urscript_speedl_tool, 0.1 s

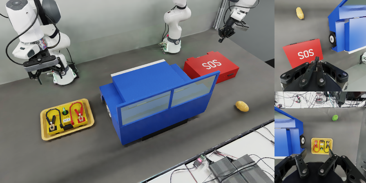R -404 597 660, 1 100 -1, -91 1 -42, 84. L 568 689 1166, -27 96 -1, -93 -26 -26, 0. Camera 1077, 0 71 70, 100 0 0

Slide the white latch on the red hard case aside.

speedl(in_tool([0.000, 0.000, 0.000, 0.00, 0.00, 0.00]), a=5) # right
rq_move(0) # right
speedl(in_tool([-0.081, -0.030, 0.095, -0.18, -0.01, 0.03]), a=5) # left
rq_move(254) # left
